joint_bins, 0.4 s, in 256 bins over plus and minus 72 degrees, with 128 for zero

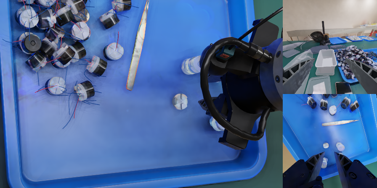R joints 13 -36 -62 -127 77 45 -12, 221 -205 50, 1 0 -100, 93 -37 1, 26. L joints 137 -66 -92 -135 -19 11 9, 360 208 197, 96 -10 -26, -11 -99 -2, 83. Camera 157 207 726, 8 -43 -90, -3 -90 43

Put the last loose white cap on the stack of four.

125 123 128 129 132 125 123 77 128 128 128 128 128 128 128 255
